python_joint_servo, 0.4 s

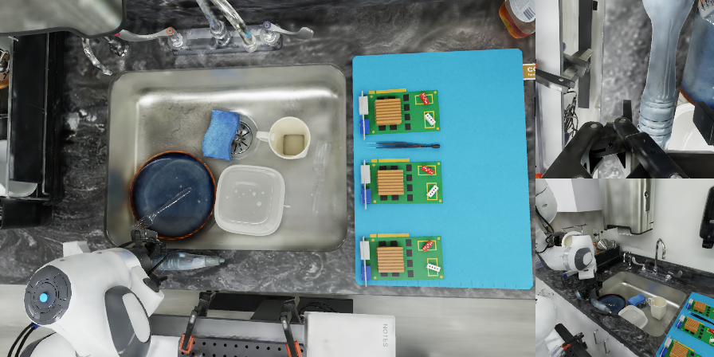R joints 35 -11 -13 -162 -8 151 114, 334 145 41, 0 -2 -100, 100 9 0, 60. Camera 444 -185 865, 8 13 -99, 2 -99 -13
arm.servo_j([0.616, -0.201, -0.221, -2.828, -0.139, 2.631, 1.983])
arm.gripper.move(0.060)

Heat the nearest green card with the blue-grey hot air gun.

arm.servo_j([0.628, -0.158, -0.231, -2.845, -0.090, 2.704, 1.960])
